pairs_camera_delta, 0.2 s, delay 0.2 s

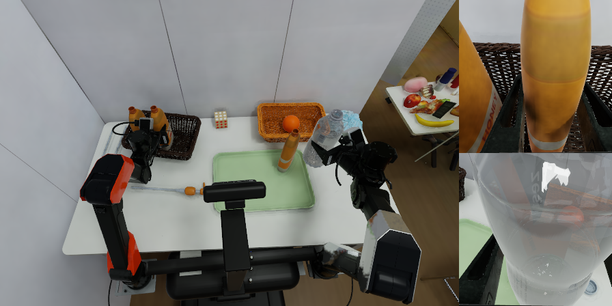R 296 -42 752, -45 -63 63, 89 -39 24, 73. L -278 -106 951, 11 -72 68, 99 7 -8, 38. Camera 863, -2 -56 -83

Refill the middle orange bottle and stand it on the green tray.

R: position x=+0 y=+0 z=+0 grip=-41 | L: position x=+0 y=-1 z=+0 rotation rx=-0.1 ry=+0.0 rz=+0.0 grip=-38
